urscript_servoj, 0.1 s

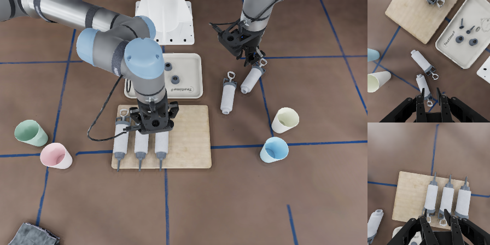R joints 38 -34 74 -92 114 55, 549 -31 125, 1 0 -100, 11 -99 0, 52. L joints -31 -108 -122 -75 -111 -9, 336 277 155, -5 11 -99, -84 -55 -2, 36. Camera 861 11 809, -41 6 -91, 6 100 4
servoj([0.6600, -0.5934, 1.2909, -1.6000, 1.9883, 0.9643]) # right
rq_move(105) # right
servoj([-0.5489, -1.8869, -2.1229, -1.3141, -1.9405, -0.1488]) # left
rq_move(150) # left

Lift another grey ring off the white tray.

servoj([0.5445, -0.7209, 1.5304, -1.6769, 1.9192, 0.6895]) # right
rq_move(106) # right
servoj([-0.5537, -1.8750, -2.1265, -1.3220, -1.9425, -0.1459]) # left
rq_move(152) # left
